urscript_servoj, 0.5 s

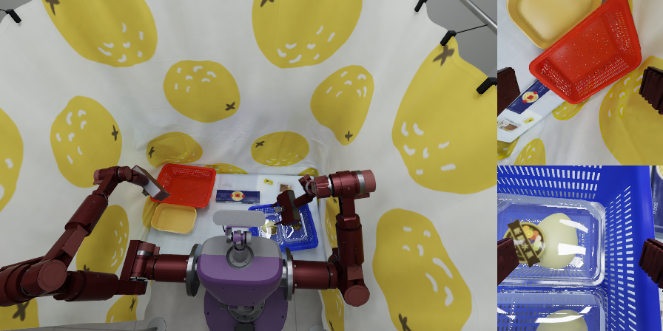R joints 64 102 85 111 -114 -49 28, 323 -152 139, -4 53 -85, 98 18 7, 92. L joints 69 -79 -77 -114 10 -50 50, 345 402 372, 30 0 -96, 62 76 19, 92. Camera -116 -42 1310, 54 3 -84, 4 -100 -1
servoj([1.1099, 1.7741, 1.4915, 1.9288, -1.9935, -0.8537, 0.4892]) # right
rq_move(0) # right
servoj([1.2037, -1.3719, -1.3356, -1.9967, 0.1753, -0.8744, 0.8746]) # left
rq_move(0) # left

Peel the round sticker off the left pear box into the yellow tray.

servoj([1.3949, -1.4208, -1.5156, -1.9446, 0.3244, -0.9068, 0.6716]) # left
